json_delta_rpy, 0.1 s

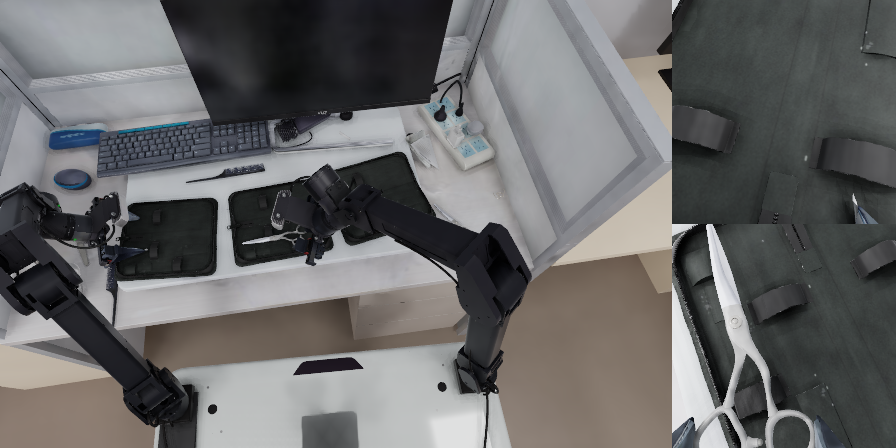R 309 29 116, 17 55 -82, 96 -27 1, 56. L 367 413 73, 18 -66 -73, -96 -26 0, 88. Camera -82 -22 917, 46 -3 -89, -9 -100 -1

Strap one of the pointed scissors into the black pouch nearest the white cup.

{"right": {"position": {"x": -1.9, "y": 8.0, "z": -0.8}, "rotation": {"roll": -0.1, "pitch": -0.1, "yaw": -0.4}, "grip": 0.56}, "left": {"rotation": {"roll": 0.1, "pitch": 0.0, "yaw": 0.4}}}
